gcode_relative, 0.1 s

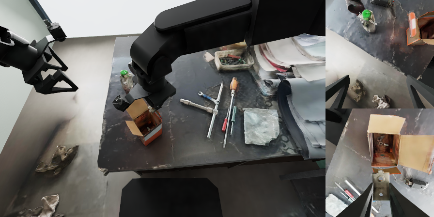R 447 54 183, -1 0 -100, 78 62 -1, 25. L 500 299 244, 24 -34 -91, -82 -57 0, 91. Base. Camera 217 27 548, 50 1 -86, 0 -100 -2

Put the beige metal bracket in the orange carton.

T1 G91 G1 X-9.3 Y12.8 Z0.9 A0.1 B0.1 C1.0 S19.3
T2 G91 G1 X0.0 Y0.0 Z0.0 A0.0 B0.0 C0.0 S92.0
